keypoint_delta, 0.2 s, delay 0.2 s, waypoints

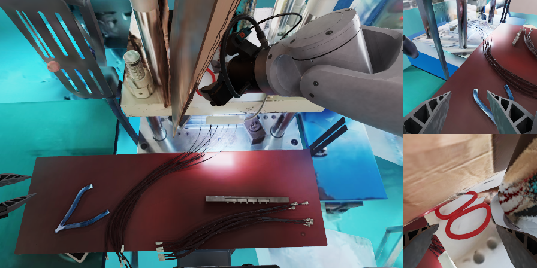R 24 411 323, -54 71 45, 64 0 77, 71. L -396 566 135, 74 50 44, 52 -1 -86, 45. Camera 692, 0 90 43, 100 0 0

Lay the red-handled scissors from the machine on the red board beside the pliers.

R490522507498503496504502503 L500499501501501494498501502
